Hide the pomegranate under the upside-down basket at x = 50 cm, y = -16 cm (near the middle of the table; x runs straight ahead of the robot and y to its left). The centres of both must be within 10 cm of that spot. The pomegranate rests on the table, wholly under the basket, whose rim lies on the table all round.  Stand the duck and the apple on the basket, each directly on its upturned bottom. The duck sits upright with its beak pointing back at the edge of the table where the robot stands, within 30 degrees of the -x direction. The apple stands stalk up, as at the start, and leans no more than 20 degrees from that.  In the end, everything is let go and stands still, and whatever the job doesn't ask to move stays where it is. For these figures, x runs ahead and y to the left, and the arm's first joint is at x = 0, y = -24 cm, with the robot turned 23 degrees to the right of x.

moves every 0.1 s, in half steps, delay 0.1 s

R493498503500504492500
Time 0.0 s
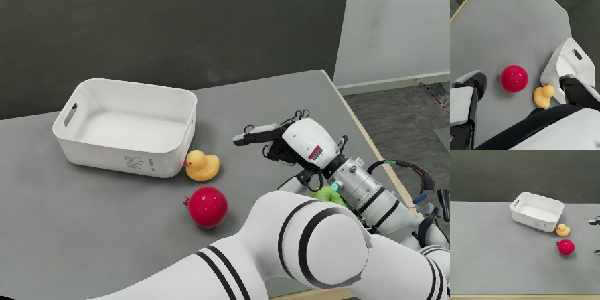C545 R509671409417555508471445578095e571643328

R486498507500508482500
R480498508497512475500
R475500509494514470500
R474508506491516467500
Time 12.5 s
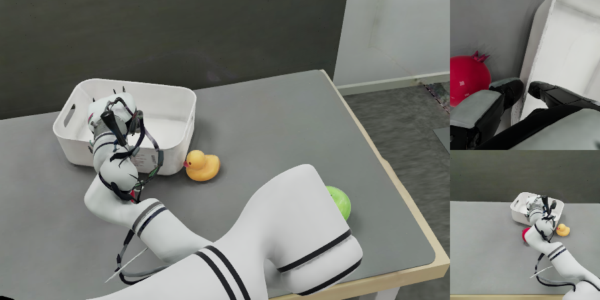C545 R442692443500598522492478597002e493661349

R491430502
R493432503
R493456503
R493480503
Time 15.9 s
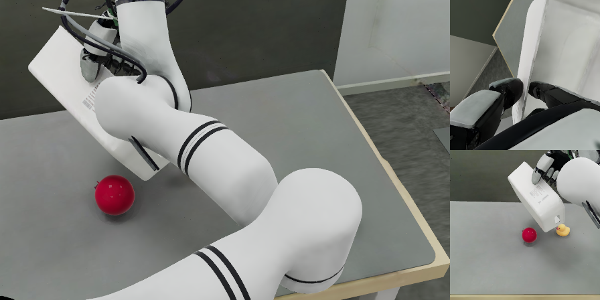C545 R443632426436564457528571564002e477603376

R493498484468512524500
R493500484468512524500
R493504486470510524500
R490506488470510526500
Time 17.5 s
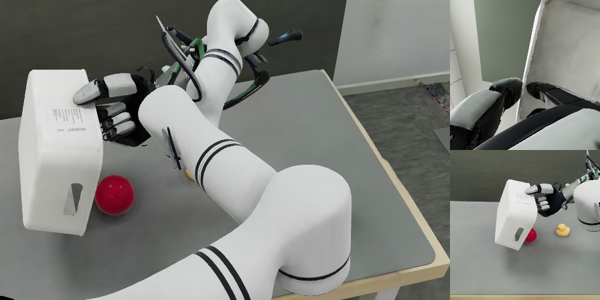C545 R436646422408469477468595499002e484624378

R488562497486518534500
R491564496486516534500
R500566498489514530500
R507564497492512527500
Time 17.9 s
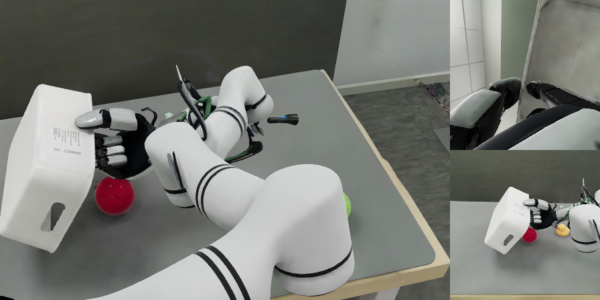C545 R434659422415448491448586496002e486635374

R530552503495508513500
R547540502498502502500
R560528505500500492500
R563530502500500484500
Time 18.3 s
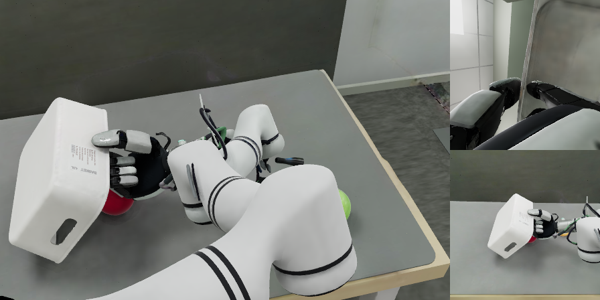C545 R442668423416446494446584497002e492642373

R566532500501500476500
R563534502502500474500
R561540501500500471514
R560544499501500469508
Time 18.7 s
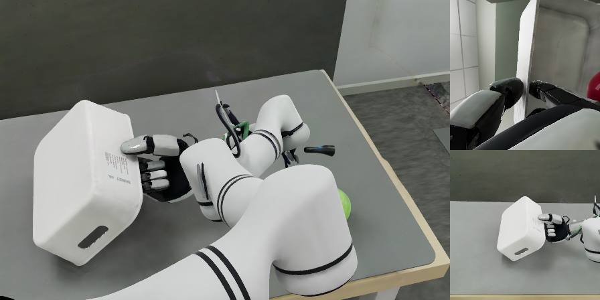C545 R454675424408462494462592498003e496642375

R551550499501498467524
R545552500502498466523
R541558501502500466534
R533556499501500469529
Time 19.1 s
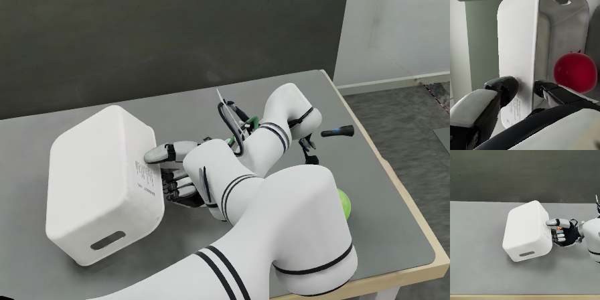C545 R464685424401485494485599499023e497643375

R527552498500500471533
R525546497502500472525
R525536497501498467527
R525528497502498464520
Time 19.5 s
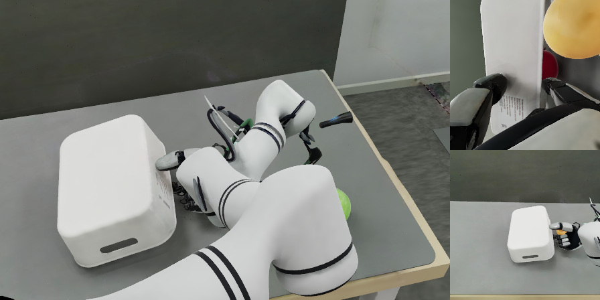C545 R470695424400507494507600500052e495644373

R527508498502498464519
R529494498501500467513
R523464499502500474510e489490502
R513442497500498480507e490482508
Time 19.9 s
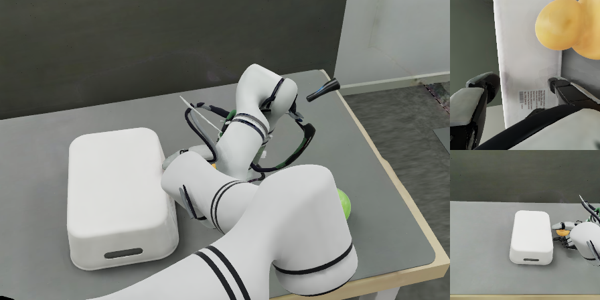C545 R476693425405530495530595502066e491642373

R505416497502498482505
R499402496500500482500
R497438497500500490500
R497480495
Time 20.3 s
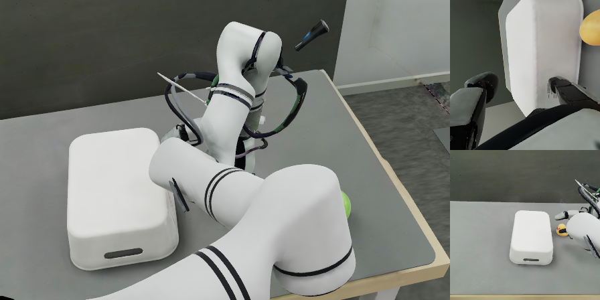C545 R476677425409541495541591504067e489637375

R499504494
R497504493
R497504493
R499504494
